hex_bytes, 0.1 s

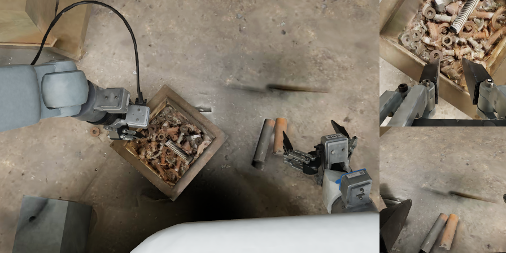R 241 958 219, -17 57 80, 98 -1 22, 101. L -105 1069 234, 41 91 -5, -11 -1 -99, 26. Camera 1189, 0 98 22, 100 0 0

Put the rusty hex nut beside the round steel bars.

8008008008008008000008337E288B7F2814836C0C
